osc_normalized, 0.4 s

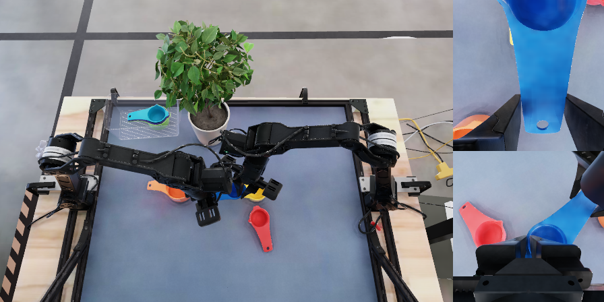R -5 -35 105, -43 24 -87, 50 86 -1, 4. L -12 57 107, 5 -26 -96, -96 -28 2, 31. Camera -287 13 1027, 42 -1 -91, 0 -100 1

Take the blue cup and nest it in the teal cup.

[-0.001, -0.002, 0.000, 0.000, 0.000, 0.000, 0.40, 0.000, 0.000, 0.000, 0.000, 0.000, 0.000, 1.00]
